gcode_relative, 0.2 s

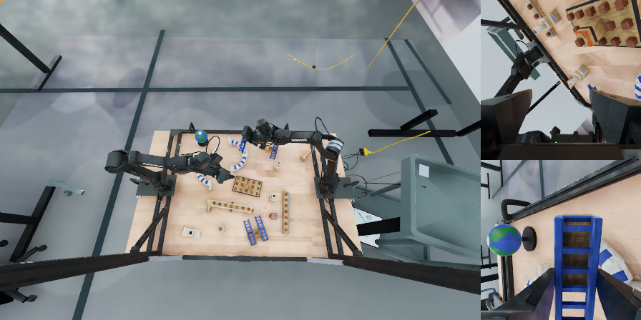R 268 0 114, 31 69 -65, -8 -66 -75, 31. L 22 79 177, -3 -87 -49, 59 38 -71, 64. Camera -290 22 1046, 41 1 -91, 2 -100 0

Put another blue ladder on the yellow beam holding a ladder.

T1 G91 G1 X5.6 Y-15.0 Z-12.3 A-6.9 B2.9 C-1.7 S0.0
T2 G91 G1 X-20.0 Y13.5 Z-11.7 A4.7 B-3.3 C-4.4 S68.5
